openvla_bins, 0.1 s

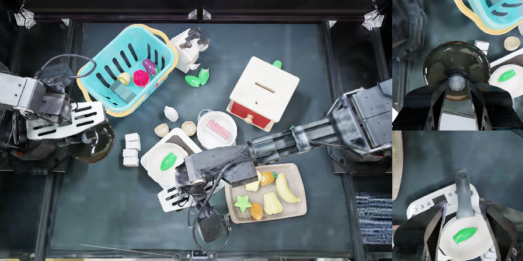R -15 166 667, -7 46 89, -91 34 -24, 40. L -250 14 618, -1 27 96, 97 -24 7, 23. Camera 799, 1 -27 -96

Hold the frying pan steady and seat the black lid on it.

128 131 132 128 126 125 168 128 128 128 128 128 128 38
